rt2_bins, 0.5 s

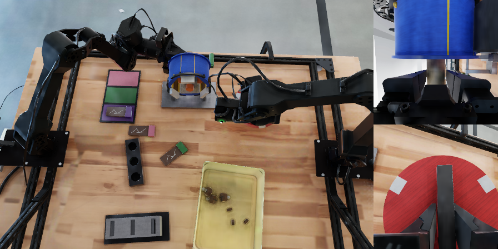R 140 -196 133, 60 -19 -78, 9 -95 30, 14. L 286 21 125, -31 -95 5, 0 -6 -100, 30. Camera -232 -10 863, 37 3 -93, 4 -100 -1

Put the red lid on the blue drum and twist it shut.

0 109 151 130 99 123 196 255 128 128 128 128 128 128 255
